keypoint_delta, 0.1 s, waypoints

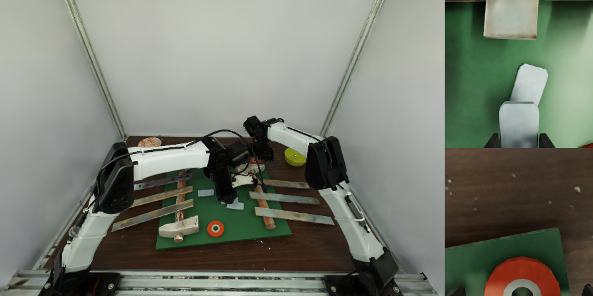R 164 613 669, 2 94 34, 100 0 -6, 88. L 31 578 424, 21 97 7, 15 4 -99, 29. Camera 665, 1 63 77, 100 -1 0

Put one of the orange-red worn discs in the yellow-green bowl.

R501497499494498502503499502 L475493566511496525518495493
